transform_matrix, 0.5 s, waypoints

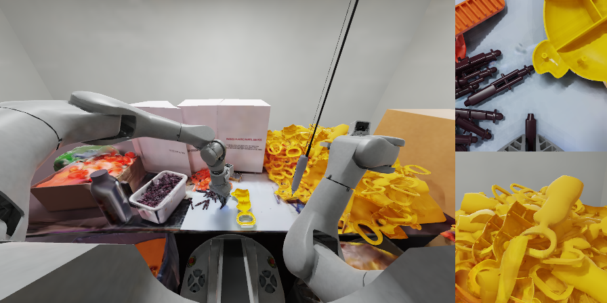R 318 -491 308, 83 -45 -34, -48 -88 0, 119. L 242 45 16, 15 -9 -98, -53 -85 0, 4. Base. Camera -241 24 573, 89 0 -46, 1 -100 0
right matrix: 0.303 -0.475 0.826 0.318 -0.161 -0.880 -0.447 -0.491 0.939 0.002 -0.343 0.308; gripper: 0.119
left matrix: 0.833 -0.534 0.148 0.242 -0.525 -0.846 -0.093 0.045 0.175 0.000 -0.985 0.016; gripper: 0.004
base: 0.000 0.000 0.000

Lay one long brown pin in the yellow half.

right matrix: 0.303 -0.474 0.827 0.318 -0.161 -0.881 -0.446 -0.490 0.939 0.002 -0.343 0.308
left matrix: 0.831 -0.533 0.158 0.240 -0.524 -0.846 -0.100 0.046 0.187 0.001 -0.982 0.051; gripper: 0.002
